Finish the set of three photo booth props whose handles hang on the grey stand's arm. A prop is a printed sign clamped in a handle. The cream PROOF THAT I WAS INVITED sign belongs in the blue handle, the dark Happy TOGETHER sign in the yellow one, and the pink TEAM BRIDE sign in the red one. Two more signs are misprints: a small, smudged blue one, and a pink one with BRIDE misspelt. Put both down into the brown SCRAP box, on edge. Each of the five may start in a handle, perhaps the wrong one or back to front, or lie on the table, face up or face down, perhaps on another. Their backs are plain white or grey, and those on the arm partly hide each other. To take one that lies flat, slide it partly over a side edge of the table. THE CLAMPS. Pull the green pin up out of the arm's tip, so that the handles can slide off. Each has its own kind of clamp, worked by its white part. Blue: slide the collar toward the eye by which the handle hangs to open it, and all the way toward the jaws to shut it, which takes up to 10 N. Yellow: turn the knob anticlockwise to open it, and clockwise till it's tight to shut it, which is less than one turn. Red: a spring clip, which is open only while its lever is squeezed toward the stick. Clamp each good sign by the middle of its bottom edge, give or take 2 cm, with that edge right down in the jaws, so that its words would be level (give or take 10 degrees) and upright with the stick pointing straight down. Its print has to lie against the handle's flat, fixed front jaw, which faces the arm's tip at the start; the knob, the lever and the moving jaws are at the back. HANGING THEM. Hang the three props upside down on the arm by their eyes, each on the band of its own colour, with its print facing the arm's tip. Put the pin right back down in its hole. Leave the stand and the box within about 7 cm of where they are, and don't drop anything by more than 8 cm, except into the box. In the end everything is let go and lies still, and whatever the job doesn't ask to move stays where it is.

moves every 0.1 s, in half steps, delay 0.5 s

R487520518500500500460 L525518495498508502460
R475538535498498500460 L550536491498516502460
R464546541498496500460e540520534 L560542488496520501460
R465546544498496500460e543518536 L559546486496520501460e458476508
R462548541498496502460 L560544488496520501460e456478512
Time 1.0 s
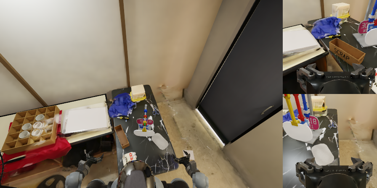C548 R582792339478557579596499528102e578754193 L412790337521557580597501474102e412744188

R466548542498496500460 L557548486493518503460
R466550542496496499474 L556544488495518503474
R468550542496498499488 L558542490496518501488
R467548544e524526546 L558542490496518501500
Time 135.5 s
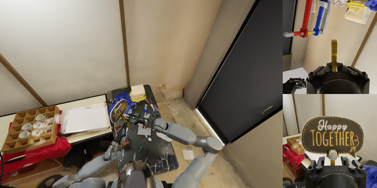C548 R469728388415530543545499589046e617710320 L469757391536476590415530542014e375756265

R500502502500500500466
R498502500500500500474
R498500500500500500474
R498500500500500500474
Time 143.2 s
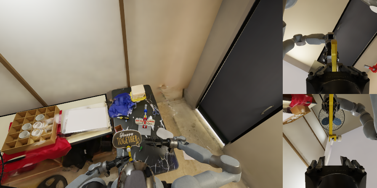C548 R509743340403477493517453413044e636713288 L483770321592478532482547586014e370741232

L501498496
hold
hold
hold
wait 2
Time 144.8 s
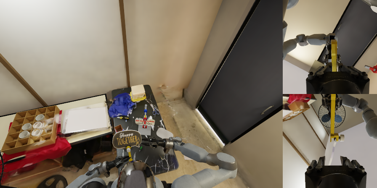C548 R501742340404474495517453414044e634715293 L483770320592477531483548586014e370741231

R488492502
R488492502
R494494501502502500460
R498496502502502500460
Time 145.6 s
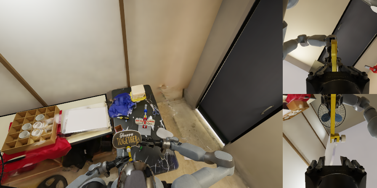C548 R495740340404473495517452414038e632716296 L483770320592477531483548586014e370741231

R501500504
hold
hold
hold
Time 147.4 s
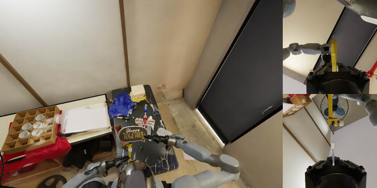C548 R506735348404471502514449415005e635714289 L482777322594493533474546585014e366734233

R508566489483514508496 L494544511497496536490
R502570488481514507496 L495546509497496536490
R500570488480514509496 L494544511497498536490
R500572486480514509496 L494544511497498536490
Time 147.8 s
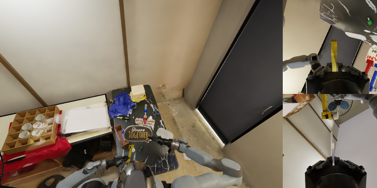C548 R515743350406468514508441419005e637716284 L480788324591519536459539582014e361724238

R498572486481514507496e489550490 L494544513497496536490
R498572486481516507496e490554484 L496544512497496536490
R502570488480516509496 L496542512497496536490
R500570488480514509496 L496540514497496534490
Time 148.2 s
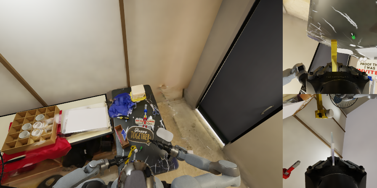C548 R517755349411465529503432426005e636720283 L477799327581545538447529580014e359720242

R498570488482516510496 L498542514497496534490
R498570486482516510496e481558475 L496544516499496536490
R498570486481514507496e481558465 L496544516497496536490e507534606
R501570490481516507496 L496544514497496534490e486480682
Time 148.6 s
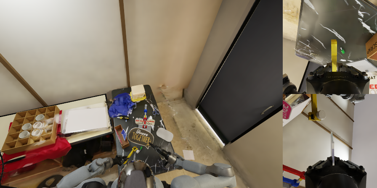C548 R518770348417465544499423436005e634730283 L475810329564567538438515577014e361727245

R499568490482516510496 L476558515498496544490e499464708
R498568488482516510496 L474566510495496548490e529476706
R500568488483516508496e474554454 L472566514497498546490e547492678
R498562488483514508496e475552446 L471562516498500540490e553502637
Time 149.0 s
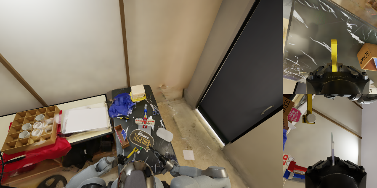C548 R518784347425467558497415447005e630740281 L474819331544582538434501575014e368744250

R501540492489510507496 L482538514501500522490
R499512496 L491532509501498510490
L493536505499498508490e520500533
R498496500e499504478 L493538503499500508490e519494539
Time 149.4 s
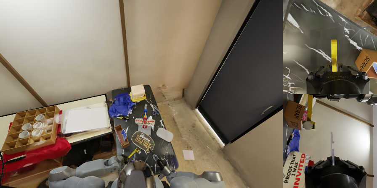C548 R519799346435472570496409460005e625750276 L473829333523590536432488573014e369743280

R496496497e498506471 L493520509
L493516505
R496496497 L495518505e508484525
R498496500 L496520501e511478534
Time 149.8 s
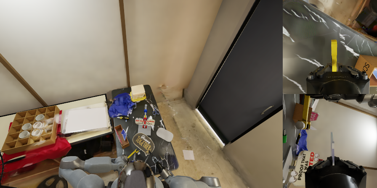C548 R520806344440475576496406466005e622756270 L471837334509593535435479573014e376744296

Re498504471 L495514505
Re499506467 L495514503
L498514502
L496514501e512480530
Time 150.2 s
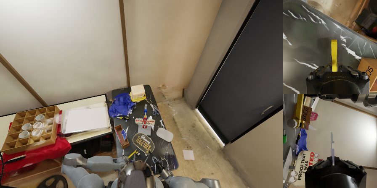C548 R519806344440475576496406466005e622757267 L471842335507593535435477573014e379743301

L498512500e515476536
Re497504477 L493508503
Re497504479 L492508501
L492508501
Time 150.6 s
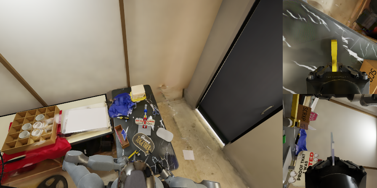C548 R519805344440475576497406466005e622758264 L470845335507593535435477573014e380741305

L492508501
L492508501
L492508501
L492508499
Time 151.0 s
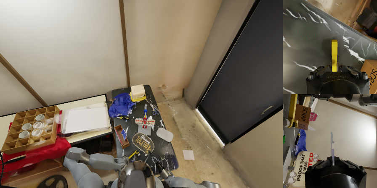C548 R519805344440475576497406466005e622758263 L471845335508593536435477573014e382738309

L492508499
L492508501500498502518
L492508501500498502518
L492506499500498502516
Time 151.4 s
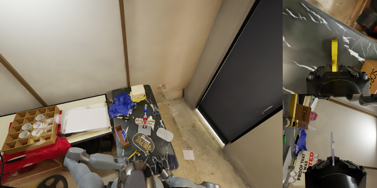C548 R519805344440475576497406466005e621758262 L471845335508593536435477573014e382738309

L496502501500500500505
hold
L496500501
hold
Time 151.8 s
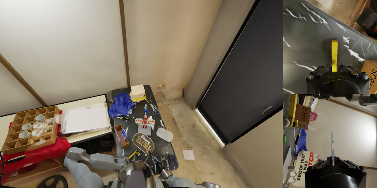C548 R519805344440475576497406466005e621758262 L471846335507593536435477573021e382739309

hold
hold
hold
hold
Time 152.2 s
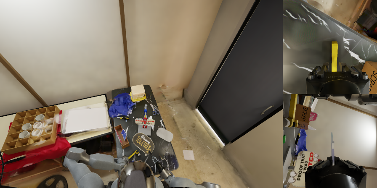C548 R519805344440475576497406466005e621758262 L470847335507593535435477573031e382738309

L500460486
L498422471499498496500
L509424479499496482500
L514446490498494473500e456446469
L510464497498492469500e457446464
L512472500499492467500
L508480499495492467500
L511480506495490467500
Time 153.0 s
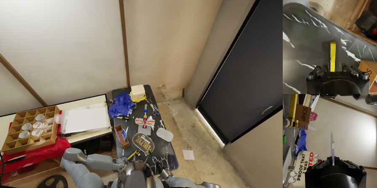C548 R519805344440475576497406466005e621758262 L469838332509593535434480572031e378734306

L509482509497488467500
L508484511497490465500
L505488511497490465500
L504490513497488465500
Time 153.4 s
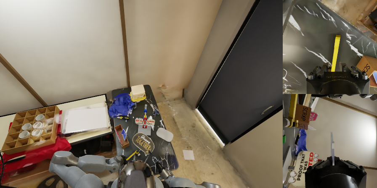C548 R519805344440475576497406466005e621758262 L472830331529589534427497568031e369725297

L505490509497488465500
L505490509495490465500
L505492509495490465500
L502494512497488465500
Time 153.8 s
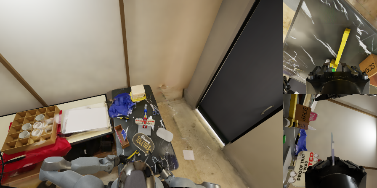C548 R519805344440475576497406466005e621758262 L476826333549580535424519563031e363719287

L503494508495488465500e500518488
L505494509495490467500e501524490
L506490513497490465500
L508490511497490465500
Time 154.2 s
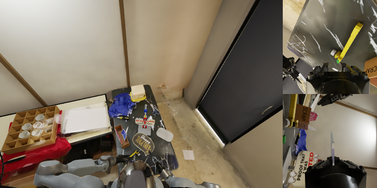C548 R519805344440475576497406466005e621758262 L479822335567565537428541556031e361717281

L507494509495488465500
L508492511497490465500
L507492509497490465500
L506492513497490465500
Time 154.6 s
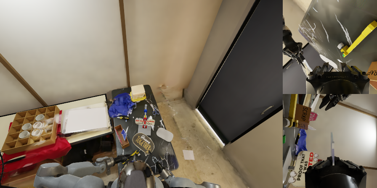C548 R519805344440475576497406466005e621758262 L481818336579546541438561549031e361721279

L509492509497490465500
L508492511497490465500e520560485
L509492509495490465500e522564475
L506492513495488465500
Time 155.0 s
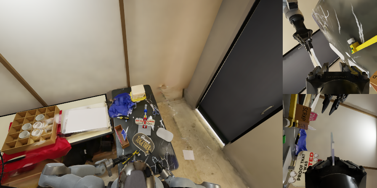C548 R519805344440475576497406466005e621758262 L484815338585525546454577543031e363728281

L510490512497490465500
L510490512497490467500
L514490516496490469500
L520490519498492471500e536558477
